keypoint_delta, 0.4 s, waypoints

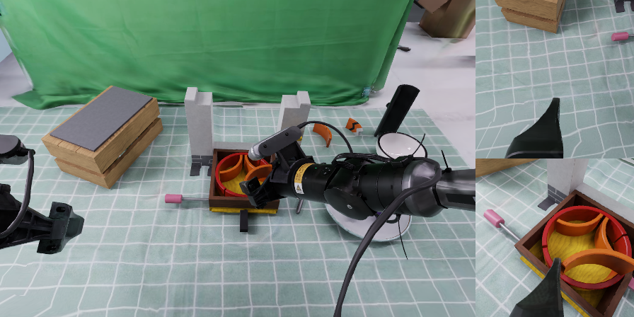R 58 429 356, -46 66 60, 78 -3 62, 75. L -247 336 197, 6 86 51, 99 0 -12, 83. Camera 517, 2 73 69, 100 -3 0

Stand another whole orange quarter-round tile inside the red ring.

R497503506529496526467500474 L501500500494501500503500499
